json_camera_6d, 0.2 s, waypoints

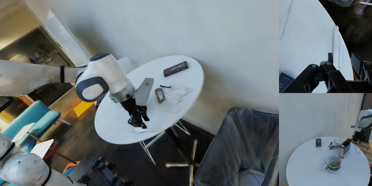R 26 129 691, 47 73 50, -29 66 -69, 35. Camera 516, -49 -71 -50
{"arm": {"position": [0.026, 0.129, 0.691], "rotation": [0.832, -0.181, -0.525, -0.292, 0.660, -0.692], "gripper": 0.035}}

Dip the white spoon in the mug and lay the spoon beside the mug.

{"arm": {"position": [0.026, 0.136, 0.699], "rotation": [0.825, -0.189, -0.532, -0.285, 0.674, -0.682], "gripper": 0.035}}
